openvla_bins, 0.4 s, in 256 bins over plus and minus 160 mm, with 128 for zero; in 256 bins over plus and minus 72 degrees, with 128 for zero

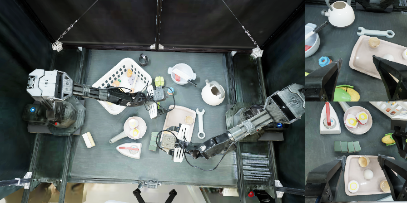R 62 159 884, -58 -8 81, 24 -97 7, 59. L 76 11 977, 83 8 55, 12 94 -33, 59. Camera 1056, 1 -30 -95

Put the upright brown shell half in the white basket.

74 127 161 107 145 158 255 174 167 149 134 119 170 255
